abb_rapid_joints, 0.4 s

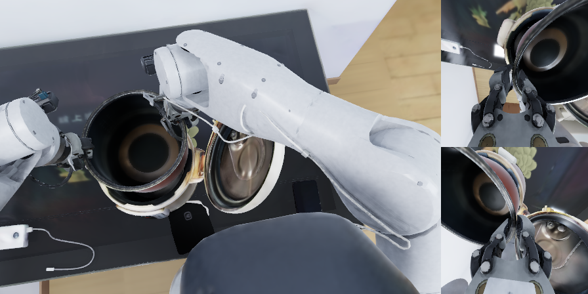R joints 49 -101 -44 -62 80 29 62, 454 87 372, 7 20 -98, 26 -95 -17, 14. L joints -70 -35 57 -107 -46 45 -63, 401 307 373, 13 -2 -99, 26 -96 5, 13. Camera 189 33 1027, 27 -4 -96, -15 -99 0
T_ROB_R: MoveAbsJ [48.9,-100.7,-44.4,-62.0,79.6,28.9,61.7], vmax, fine, tool0;
T_ROB_R: g_MoveTo 14.1;
T_ROB_L: MoveAbsJ [-69.6,-35.3,57.3,-106.9,-46.2,44.6,-63.5], vmax, fine, tool0;
T_ROB_L: g_MoveTo 13.2;

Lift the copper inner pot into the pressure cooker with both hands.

T_ROB_R: MoveAbsJ [49.0,-100.8,-43.8,-63.0,79.9,29.2,60.4], vmax, fine, tool0;
T_ROB_R: g_MoveTo 0.0;
T_ROB_L: MoveAbsJ [-73.9,-35.4,61.7,-109.1,-47.8,44.3,-61.8], vmax, fine, tool0;
T_ROB_L: g_MoveTo 0.0;
